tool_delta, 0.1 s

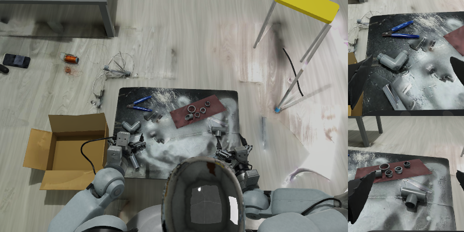R 241 1122 422, -19 26 95, 98 3 19, 92. L -158 1118 434, 12 57 82, 99 -1 -14, 92. Camera 1282, 1 91 41, 100 -2 0

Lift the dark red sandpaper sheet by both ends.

R499515497497499500500
